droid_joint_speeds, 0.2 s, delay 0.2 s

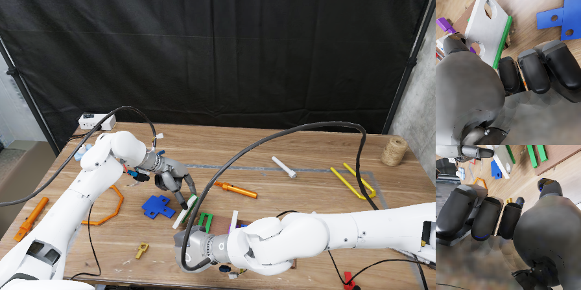R joints 4 -43 -92 -141 -78 18 47, 328 108 136, 80 -1 -60, 1 -100 4, 35, tips -73 -141 230, -71 -184 231, -31 -138 134, -12 -143 127, 7 -146 125. L joints 31 41 21 -94 18 1 -69, 484 156 116, -58 -26 -77, 82 -18 -55, 61, tips -58 138 222, -60 212 221, -18 147 127, 0 152 117, 17 159 112. Camera -65 50 836, 75 2 -66, 4 -100 1

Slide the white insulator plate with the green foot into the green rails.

[0.00, 0.00, 0.00, 0.00, 0.00, 0.00, 0.00, 0.61, 0.000, 0.000, 0.000, 0.000, 0.000, 0.000, 0.000, 0.000, 0.000, 0.000, 0.000, 0.000, 0.000, 0.000, 0.000, 0.15, 0.23, 0.10, -0.30, -0.53, 1.02, 0.09, 0.55, 0.000, 0.000, 0.000, 0.000, 0.000, 0.000, 0.000, 0.000, 0.000, 0.000, 0.000, 0.000, 0.000, 0.000, 0.000]
